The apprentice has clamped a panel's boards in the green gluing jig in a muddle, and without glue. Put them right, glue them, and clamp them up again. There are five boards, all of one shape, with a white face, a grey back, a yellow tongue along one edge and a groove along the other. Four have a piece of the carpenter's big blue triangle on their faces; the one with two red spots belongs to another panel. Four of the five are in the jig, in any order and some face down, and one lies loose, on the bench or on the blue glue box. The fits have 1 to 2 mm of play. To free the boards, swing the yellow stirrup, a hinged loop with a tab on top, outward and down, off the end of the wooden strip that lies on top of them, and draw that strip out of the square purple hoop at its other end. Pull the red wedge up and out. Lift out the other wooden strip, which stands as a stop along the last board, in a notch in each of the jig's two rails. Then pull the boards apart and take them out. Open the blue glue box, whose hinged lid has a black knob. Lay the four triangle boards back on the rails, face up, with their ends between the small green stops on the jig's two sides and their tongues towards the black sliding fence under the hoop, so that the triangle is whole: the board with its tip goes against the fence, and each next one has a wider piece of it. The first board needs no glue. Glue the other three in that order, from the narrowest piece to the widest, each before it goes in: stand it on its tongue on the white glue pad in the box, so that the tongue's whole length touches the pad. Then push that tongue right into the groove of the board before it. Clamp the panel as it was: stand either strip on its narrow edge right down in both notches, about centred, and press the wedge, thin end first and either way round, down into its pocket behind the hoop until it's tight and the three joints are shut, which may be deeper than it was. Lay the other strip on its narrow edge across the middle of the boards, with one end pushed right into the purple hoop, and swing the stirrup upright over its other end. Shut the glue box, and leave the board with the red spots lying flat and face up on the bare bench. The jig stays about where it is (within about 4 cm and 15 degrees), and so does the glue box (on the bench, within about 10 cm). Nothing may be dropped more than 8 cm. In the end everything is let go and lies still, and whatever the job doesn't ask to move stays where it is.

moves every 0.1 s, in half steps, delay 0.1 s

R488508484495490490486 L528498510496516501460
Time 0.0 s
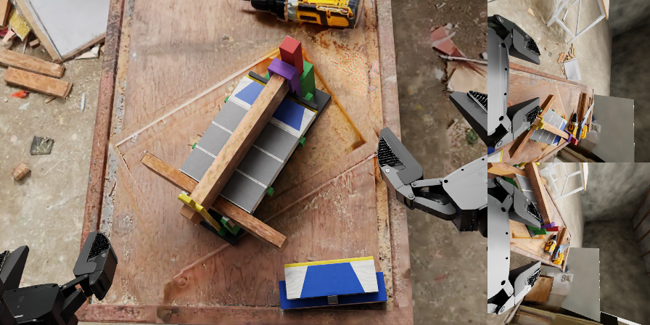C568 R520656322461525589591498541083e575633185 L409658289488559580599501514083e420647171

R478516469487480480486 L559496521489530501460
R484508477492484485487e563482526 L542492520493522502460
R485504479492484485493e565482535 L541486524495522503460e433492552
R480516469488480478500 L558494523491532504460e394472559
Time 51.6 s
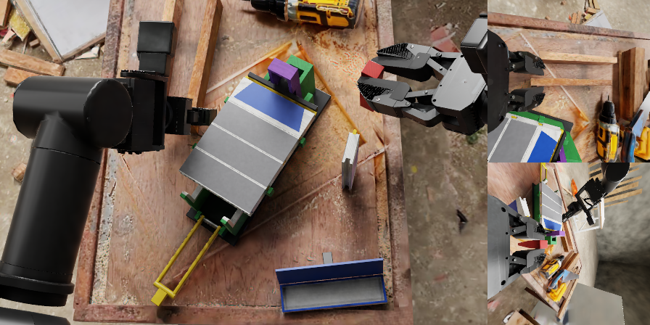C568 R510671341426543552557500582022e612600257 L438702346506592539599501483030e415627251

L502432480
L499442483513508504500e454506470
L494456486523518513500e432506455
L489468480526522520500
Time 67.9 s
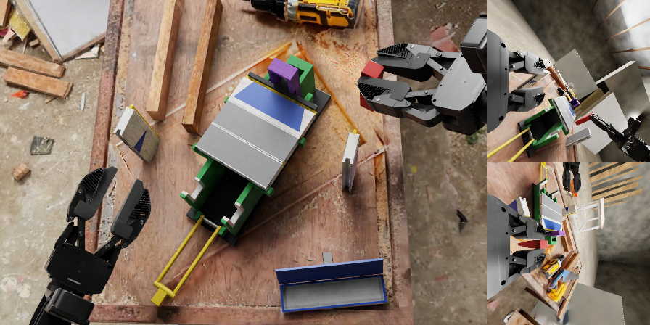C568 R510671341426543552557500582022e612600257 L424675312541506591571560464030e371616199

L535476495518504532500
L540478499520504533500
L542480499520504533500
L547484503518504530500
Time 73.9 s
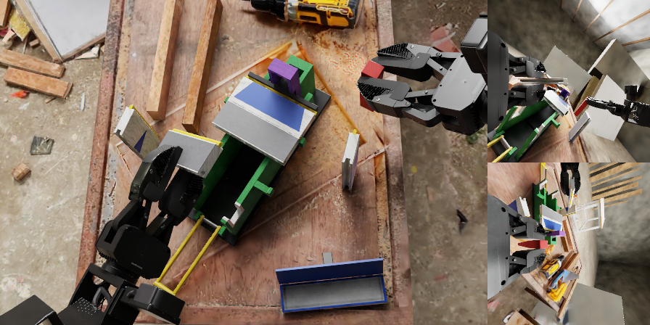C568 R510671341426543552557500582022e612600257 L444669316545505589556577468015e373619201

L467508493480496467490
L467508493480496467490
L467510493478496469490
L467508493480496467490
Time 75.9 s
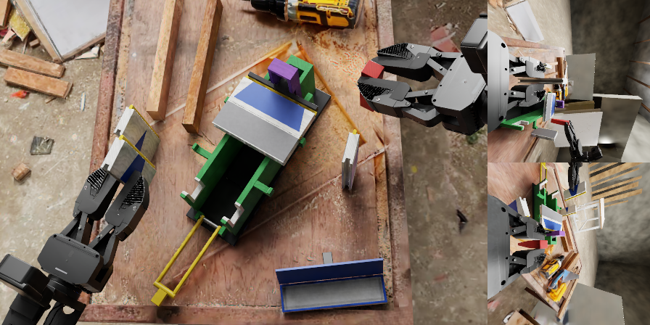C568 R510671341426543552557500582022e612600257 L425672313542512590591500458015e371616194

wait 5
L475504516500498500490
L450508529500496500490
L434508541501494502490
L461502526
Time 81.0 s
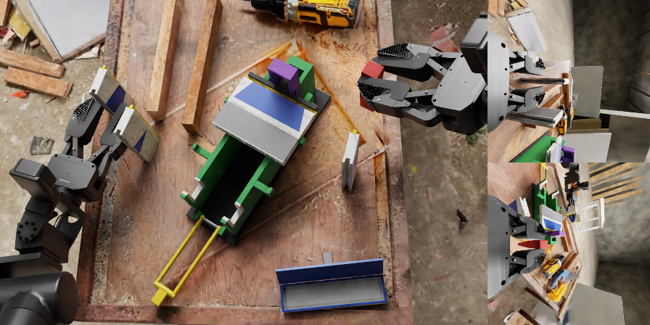C568 R510671341426543552557500582022e612600257 L408695352532513594595499468030e399637225

hold
L495492476
L485488452
L473492434
L477494429
L484498446
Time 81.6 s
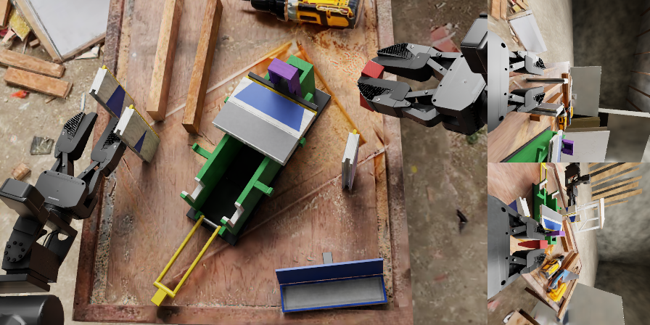C568 R510671341426543552557500582022e612600257 L404692341532512594595500468030e391634215

L483476437501500502500
L481450420503500505500
L494444413508504517500
L522446423514508525500
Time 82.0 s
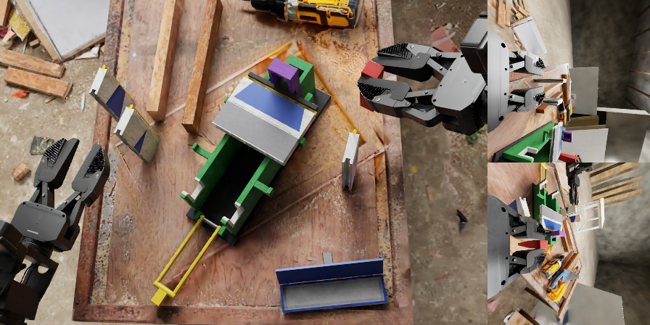C568 R510671341426543552557500582022e612600257 L400684327531511594594507468030e381628203

L539454443516510530500e476472454
L539464457518508530500e485480466
L540466470518508530500
L543468473518508532500
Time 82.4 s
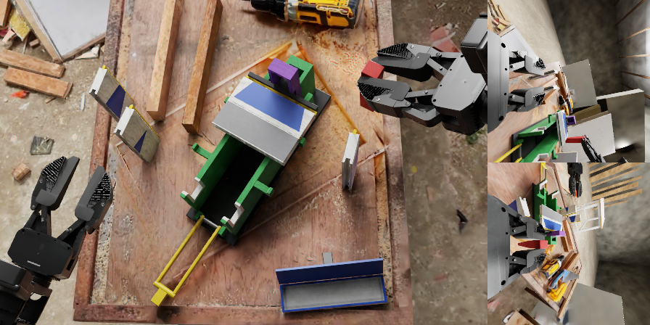C568 R510671341426543552557500582022e612600257 L409676317535507593588531464030e376623195

L545472480518508532500
L549478483518508530500
L550480491520508531500
L553482496520508533500
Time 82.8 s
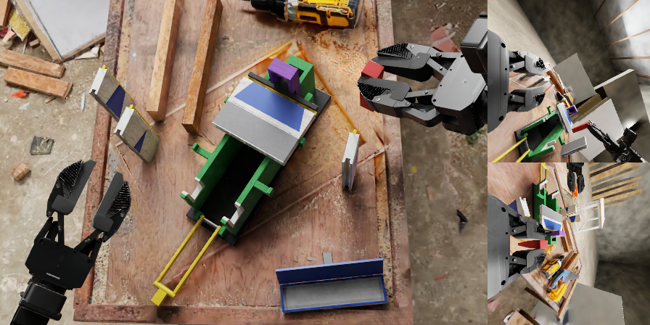C568 R510671341426543552557500582022e612600257 L418672314539503592578552465030e374620194

L555484505518508532500
L557484512520508531500
L558488516520506531500e513520506
L562490516520508531500
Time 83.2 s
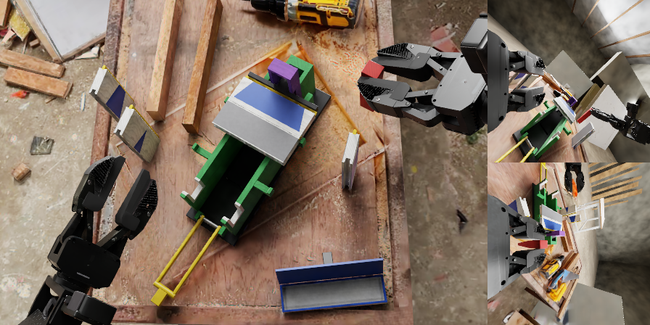C568 R510671341426543552557500582022e612600257 L429671315544501590561573470030e375621195

L560490515520508531500
L558492516520506531500
L562490518520506531500
L564490516518508530500
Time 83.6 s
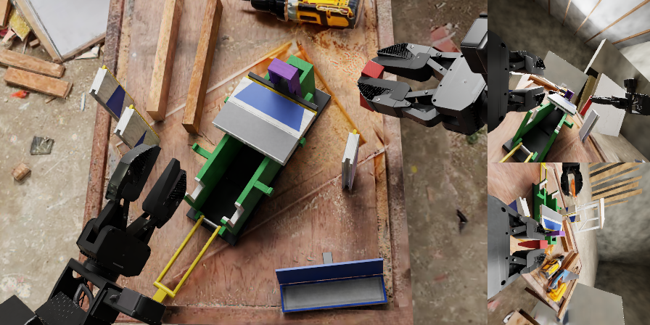C568 R510671341426543552557500582022e612600257 L442670318549499587538590480030e378625197

L562490516520508531500
L562490518520508531500
L562494516518508530500
L562492516520508531500
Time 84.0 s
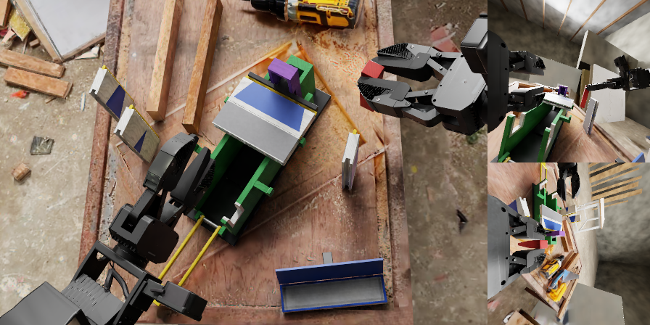C568 R510671341426543552557500582022e612600257 L455670321554500584515598491030e382629201

L551520512516506523500
L538546511512504518500
L521548508507502512500
L509548505
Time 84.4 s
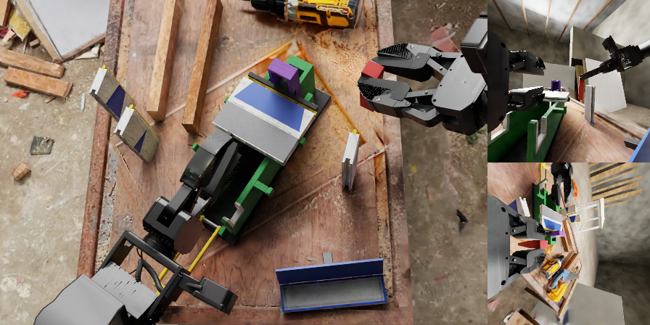C568 R510671341426543552557500582022e612600257 L463677322557500582500600499030e387634206

L499556504
L500560500
L501546502
L501524502
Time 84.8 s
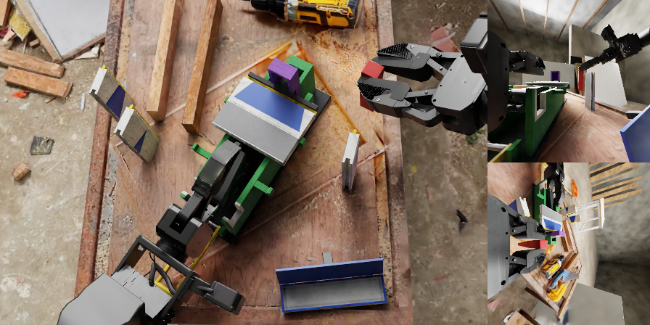C568 R510671341426543552557500582022e612600257 L463687323557500582500600500030e391637209

L507506512
L513496520
L514494523
L512496518
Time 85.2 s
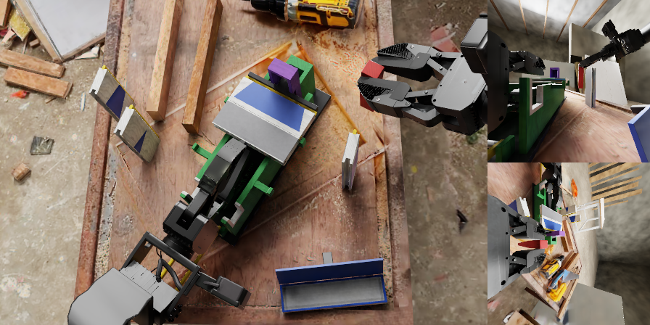C568 R510671341426543552557500582022e612600257 L465688325557500582500600500030e394638211

L508498515
L509498513
L507498512
L507498512
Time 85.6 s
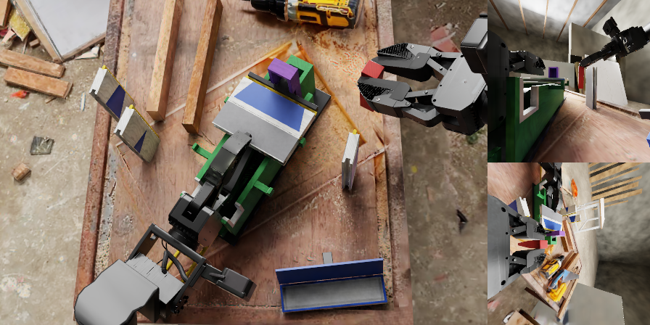C568 R510671341426543552557500582022e612600257 L467688328557500582500600500030e396639213

L506498514
L505496510
L503496505
hold
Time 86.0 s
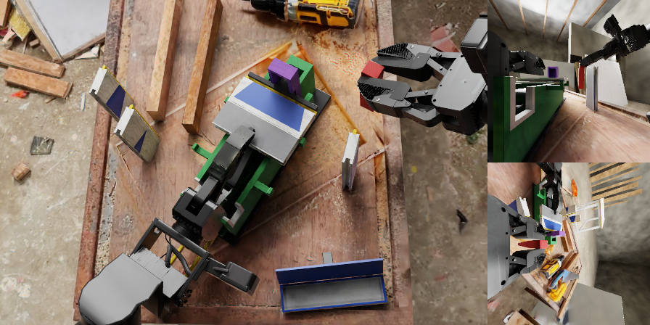C568 R510671341426543552557500582022e612600257 L468688329557500582500600500030e397640214

hold
hold
L500498500500500500470
L500500500500500500470
L500500500500500500479
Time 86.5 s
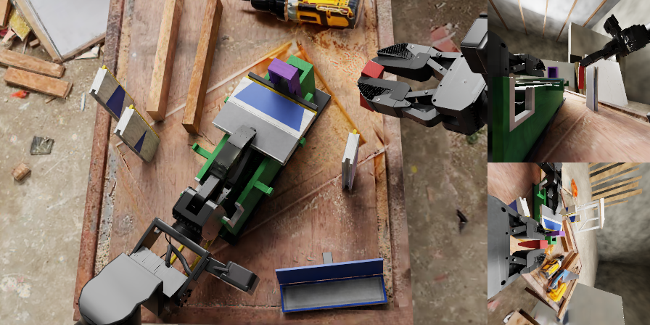C568 R510671341426543552557500582022e612600257 L468688329557500582500600500015e396639214

L498500499500500500486
L498500499500500500486
L498500499500500500486
L491500489
L483500479
L486454484
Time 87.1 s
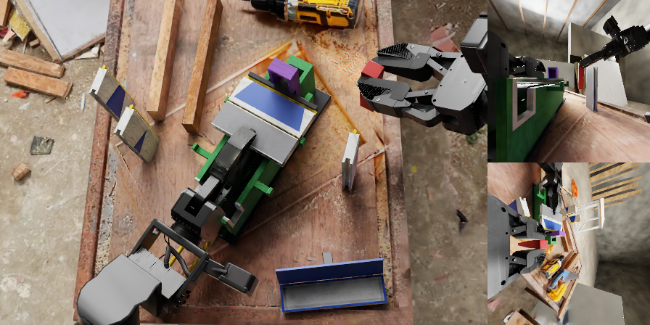C568 R510671341426543552557500582022e612600257 L467688328557500582500600500015e394638213

L491406493
L480396498493500490490
L465422492483500480490
L463454490477500477490
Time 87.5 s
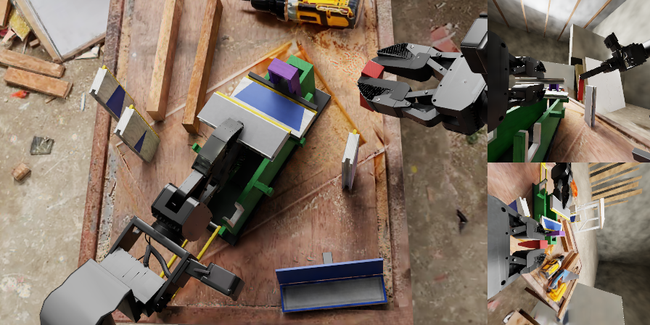C568 R510671341426543552557500582022e612600257 L463672326558502582507600492015e386633208

L470470489476498474490
L474482488474498474490
L476488489472500473490
L474492488473498471490
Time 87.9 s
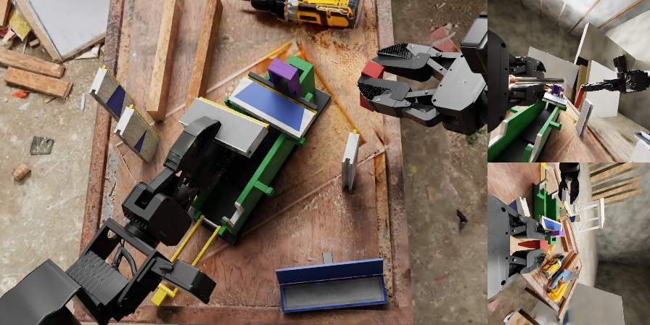C568 R510671341426543552557500582022e612600257 L458668324558507581525593473015e381628204

L474494488474498474490
L475498487472498473490
L474498488472496473490
L475502487472496473490
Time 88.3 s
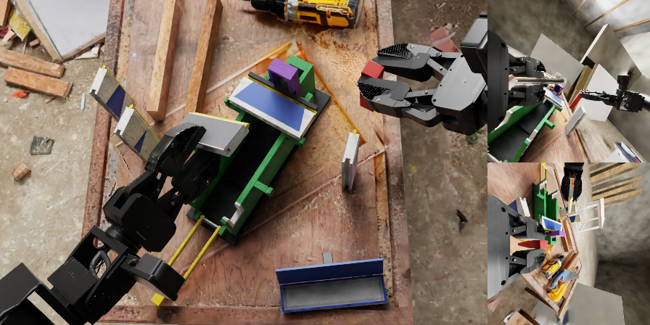C568 R510671341426543552557500582022e612600257 L453668321558512580543579457015e378625201

L477502485472496473490
L475504485472496473490
L475504485474496474490
L475504487474494476490
